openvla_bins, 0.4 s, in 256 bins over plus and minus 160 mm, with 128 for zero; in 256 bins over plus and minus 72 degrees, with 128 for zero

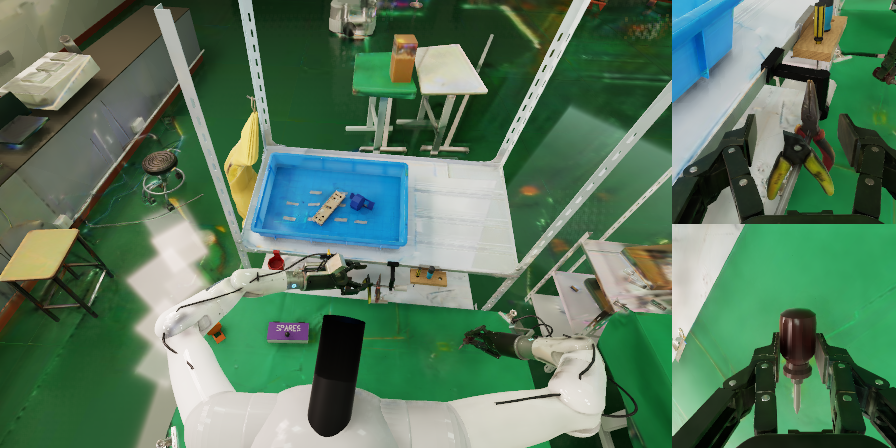R 487 413 1241, -30 19 93, 52 85 0, 28. L 108 177 1172, 90 2 43, 26 77 -58, 65. Camera 1281, 3 -65 -76

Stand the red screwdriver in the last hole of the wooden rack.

120 123 112 151 123 145 0 128 128 128 128 128 128 176
